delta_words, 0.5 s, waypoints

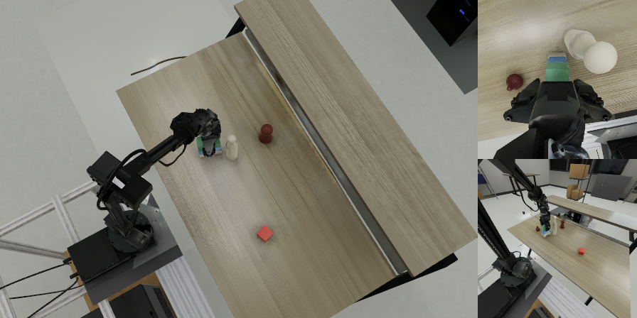R -77 1028 358, -1 100 1, 23 1 -97, 47. Camera 1105, 1 96 29, 100 -1 0

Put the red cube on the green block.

R up 39 away 2 ccw 2 tipright 1 open 4
